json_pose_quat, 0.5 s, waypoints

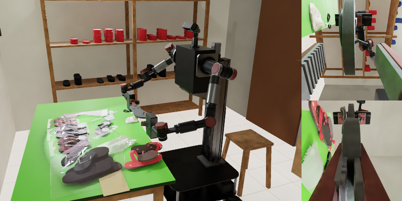R 429 -74 158, 1 100 0, 0 0 100, 4. L 430 162 157, 0 -100 -2, 0 -2 100, 41. Camera 953 1674 868, -33 -88 -34, -94 35 0
{"right": {"position": [0.429, -0.074, 0.158], "rotation": [0.003, 0.006, 0.708, 0.706], "gripper": 0.004}, "left": {"position": [0.430, 0.162, 0.157], "rotation": [0.701, 0.713, 0.000, 0.002], "gripper": 0.041}}

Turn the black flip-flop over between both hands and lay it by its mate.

{"right": {"gripper": 0.000}, "left": {"position": [0.428, 0.135, 0.158], "rotation": [0.704, 0.710, -0.003, 0.000], "gripper": 0.035}}
